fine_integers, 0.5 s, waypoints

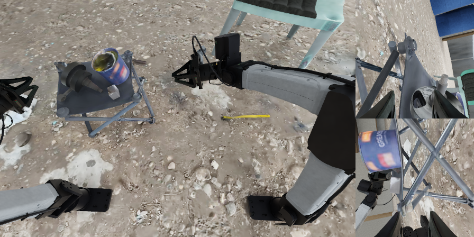R 414 23 194, 5 96 -29, 2 -29 -96, 26. L 341 517 215, 94 -24 -24, 14 -35 93, 36. Camera 54 5 573, 45 2 -90, 4 -100 0
41364,2349,19427,-18679,151,-588,2615,34125,51721,21537,17169,9582,11240,3601

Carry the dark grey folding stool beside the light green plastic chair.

41680,16533,17130,-17714,-1237,2326,2650,36398,49438,17476,15825,8105,9172,3617
